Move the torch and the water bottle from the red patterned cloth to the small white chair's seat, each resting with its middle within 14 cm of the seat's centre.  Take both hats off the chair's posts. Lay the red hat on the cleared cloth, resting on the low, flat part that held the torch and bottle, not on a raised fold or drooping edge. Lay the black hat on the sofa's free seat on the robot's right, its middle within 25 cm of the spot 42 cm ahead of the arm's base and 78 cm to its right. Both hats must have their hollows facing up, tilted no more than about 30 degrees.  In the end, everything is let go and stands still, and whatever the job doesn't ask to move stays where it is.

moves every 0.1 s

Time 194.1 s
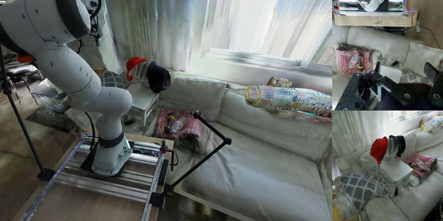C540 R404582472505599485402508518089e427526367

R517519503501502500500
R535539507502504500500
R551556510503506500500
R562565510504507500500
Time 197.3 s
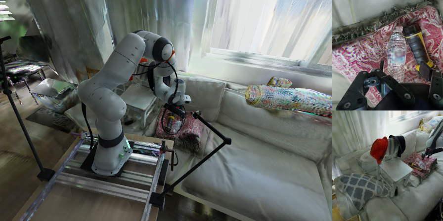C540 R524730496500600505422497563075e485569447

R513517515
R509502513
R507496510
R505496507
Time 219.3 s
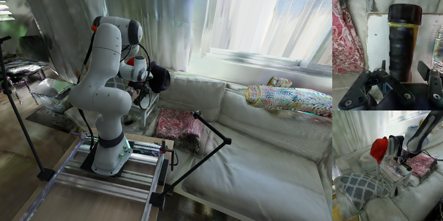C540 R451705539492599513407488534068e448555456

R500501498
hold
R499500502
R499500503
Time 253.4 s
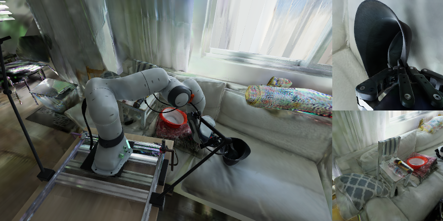C540 R605754445571568483432573511004e509614425

R500502503
R500502502
R500502502
R499502502
R490493504500500500535
R481483507500500500535
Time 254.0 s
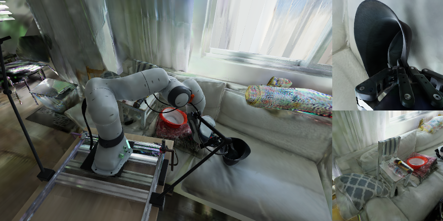C540 R605754445571569484432573512011e509613425

R475470509500500500533
R471456509499500500523
R473439508498500500514
R475427507
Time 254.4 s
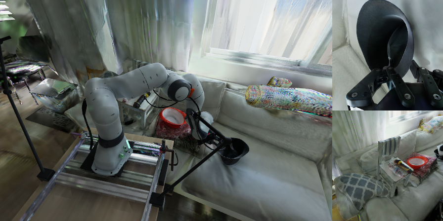C540 R601748451571569486432572512039e508605428

R478419505497501499524
R480416502497502499524
R480416499496503500540
R479418497496503500537
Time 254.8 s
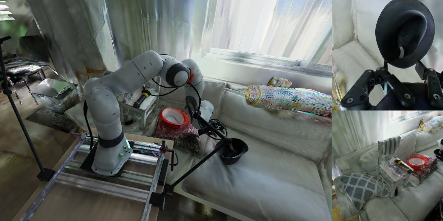C540 R600727456572569488433573512066e506588430

R480439492495503501528
R480459488495503501518
R481478485495503502509
R483489484495502502500
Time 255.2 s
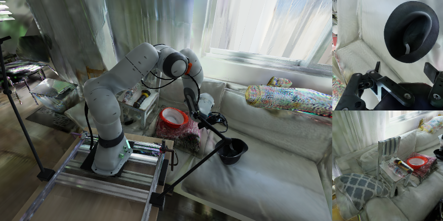C540 R599717457572569487433573513089e503577430

R485492485495502501500
R487492487496502501500
R489491490496502500500
R490492493497501500500
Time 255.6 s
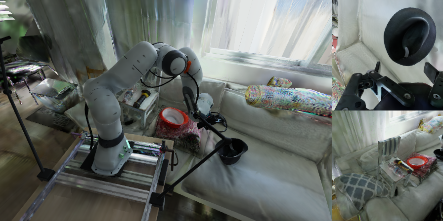C540 R597715455571568484433573512089e502575430

R492496495
R495500496
R498502497
R501503499
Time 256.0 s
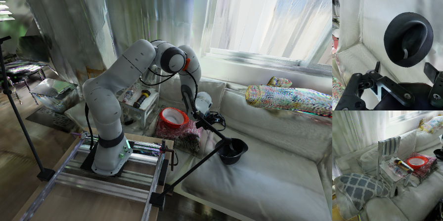C540 R595714454571568483432573510089e501573431

R502503501
R503502502
R503502502
R503502502
R503502502
R503502502
R503502502
R502503502
R502503501
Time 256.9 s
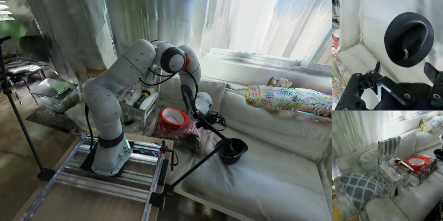C540 R595714454571568483433573511089e501573431

R501504501
R501504501
R500503501
R500502501
hold
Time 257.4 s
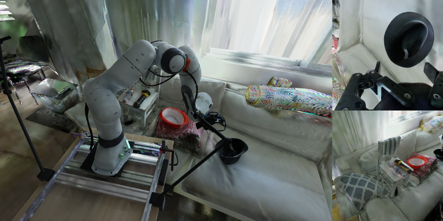C540 R596715454571568483433573511089e501574431

hold
hold
hold
hold
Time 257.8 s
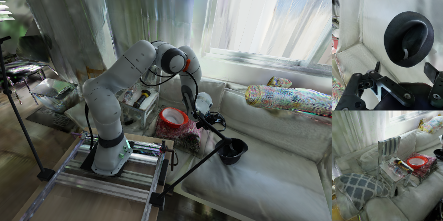C540 R596715454571568483433573511089e501574431

hold
hold
hold
hold
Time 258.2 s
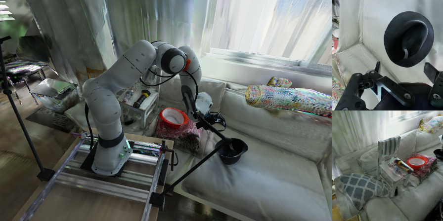C540 R596715454571568483433573511089e501574431

hold
hold
hold
hold
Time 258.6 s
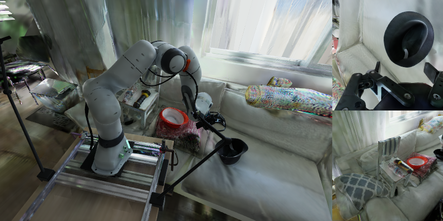C540 R596715454571568483433573511089e501574431

done
